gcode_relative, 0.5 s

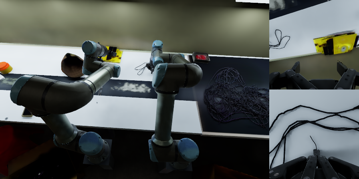R 689 -95 16, 0 1 -100, -23 -97 -1, 1. L 647 254 258, 66 -18 -73, 26 97 0, 88. Camera -199 31 1067, 55 1 -84, 6 -100 2

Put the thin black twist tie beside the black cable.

T1 G91 G1 X0.0 Y0.0 Z0.0 A0.0 B0.0 C0.0 S15.8
